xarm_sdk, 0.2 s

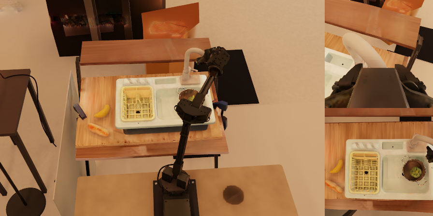R 430 -142 201, 68 26 -69, 35 -94 0, 49. Camera -623 79 1166, 64 -3 -76, -5 -100 0
arm.set_servo_cartesian([430.1, -141.7, 201.1, -179.6, -46.6, 20.0])
arm.set_gripper_position(741)

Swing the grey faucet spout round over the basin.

arm.set_servo_cartesian([430.4, -139.8, 201.5, -177.9, -44.9, 19.2])
arm.set_gripper_position(767)
